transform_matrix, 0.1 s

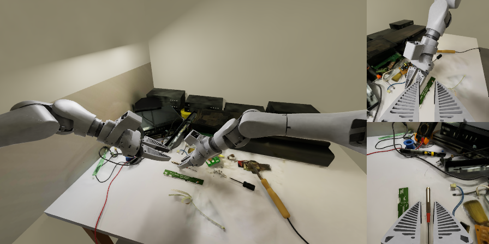R 385 36 20, 29 54 -79, 89 -46 1, 30. L 294 94 178, 15 -80 -58, -98 -19 0, 35. Base. Camera -115 28 586, 84 0 -54, 0 -100 0
right matrix: 0.358 0.889 0.286 0.385 0.704 -0.459 0.542 0.036 0.613 0.007 -0.790 0.020; gripper: 0.030
left matrix: 0.110 -0.982 0.150 0.294 -0.574 -0.186 -0.798 0.094 0.812 0.002 -0.584 0.178; gripper: 0.035
base: 0.000 0.000 0.000

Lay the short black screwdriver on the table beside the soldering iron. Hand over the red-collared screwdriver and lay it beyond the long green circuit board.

right matrix: 0.359 0.890 0.281 0.381 0.699 -0.456 0.550 0.037 0.618 -0.001 -0.786 0.038; gripper: 0.032
left matrix: 0.107 -0.983 0.152 0.295 -0.573 -0.186 -0.798 0.095 0.813 -0.002 -0.583 0.179; gripper: 0.036
